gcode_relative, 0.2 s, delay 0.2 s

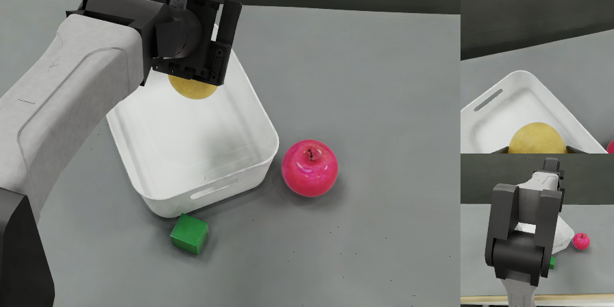R 251 374 161, 39 56 -73, 83 -56 0, 66. Camera 173 -79 717, 14 48 -86, 96 -28 0

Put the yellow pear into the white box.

G91 G1 X-1.2 Y-1.4 Z-27.5 A-0.2 B0.2 C0.0 S59.8
